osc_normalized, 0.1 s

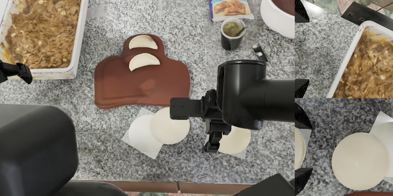R 295 -243 6, -1 13 -99, 100 -1 -1, 78. L 385 318 143, 16 8 -98, 42 -91 -1, 105. Camera 21 -178 862, 41 12 -90, 4 -99 -12

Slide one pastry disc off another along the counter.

[-0.001, -0.017, 0.004, -0.003, 0.000, -0.005, -0.48, 0.000, 0.000, 0.000, 0.000, 0.000, 0.000, -1.00]
